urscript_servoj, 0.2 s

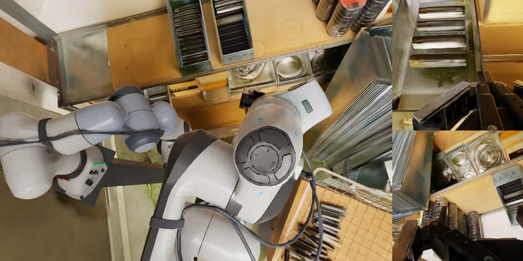R joints -1 -62 -9 -159 -5 126 -6, 352 -332 873, 47 1 -88, -3 100 -1, 87. L joints -46 95 -3 -97 110 127 -12, 293 138 66, 61 40 -68, 51 -86 -4, 4. Camera 162 -320 1505, 9 22 -97, 35 -92 -17
servoj([-0.0145, -1.0854, -0.1485, -2.7780, -0.0889, 2.1989, -0.1084]) # right
rq_move(2) # right
servoj([-0.8023, 1.6650, -0.0545, -1.6937, 1.9278, 2.2196, -0.2011]) # left
rq_move(243) # left

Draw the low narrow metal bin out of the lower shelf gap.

rq_move(0) # right
servoj([-0.7970, 1.6681, -0.0496, -1.6925, 1.9804, 2.2500, -0.2562]) # left
rq_move(247) # left
